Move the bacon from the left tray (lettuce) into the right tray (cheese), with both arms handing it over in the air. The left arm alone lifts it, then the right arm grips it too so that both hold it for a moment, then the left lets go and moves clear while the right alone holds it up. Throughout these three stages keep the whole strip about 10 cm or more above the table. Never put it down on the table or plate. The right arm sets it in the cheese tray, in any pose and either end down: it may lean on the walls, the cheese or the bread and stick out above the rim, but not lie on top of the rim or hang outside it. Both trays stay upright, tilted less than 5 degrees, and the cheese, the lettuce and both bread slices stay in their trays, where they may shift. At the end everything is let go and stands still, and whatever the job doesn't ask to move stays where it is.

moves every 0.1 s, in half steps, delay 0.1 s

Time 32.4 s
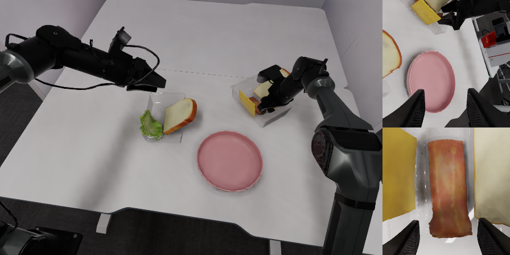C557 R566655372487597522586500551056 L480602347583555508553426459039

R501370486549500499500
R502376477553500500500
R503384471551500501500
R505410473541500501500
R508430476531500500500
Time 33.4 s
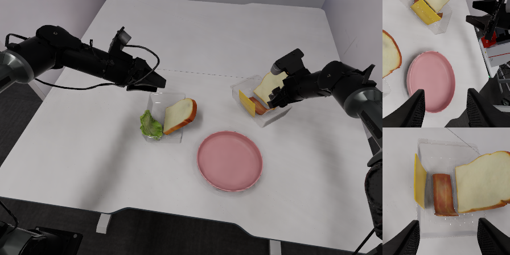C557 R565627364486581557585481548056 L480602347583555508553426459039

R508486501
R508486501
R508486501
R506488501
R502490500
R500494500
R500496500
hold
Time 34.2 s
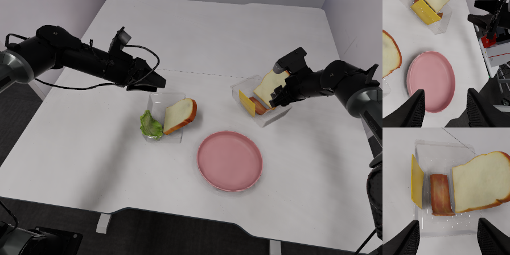C557 R566626364487581558586480548056 L480602347583555508553426459039

hold
hold
hold
hold
hold
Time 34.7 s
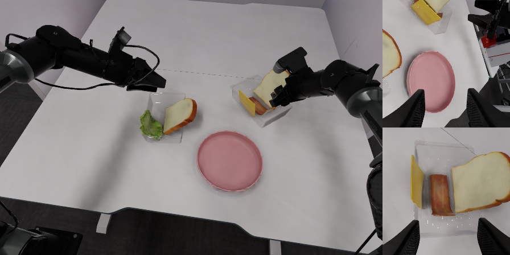C557 R566626364486581558586481547056 L480602347583555508553426459039

hold
hold
hold
hold
hold
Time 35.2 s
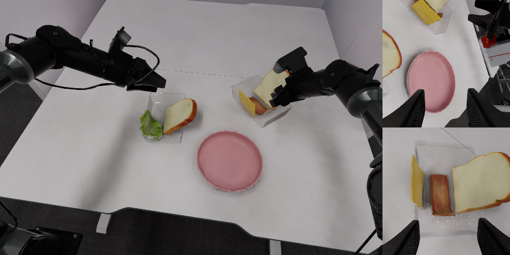C557 R566626364486581558586481548056 L480602347583555508553426459039

done
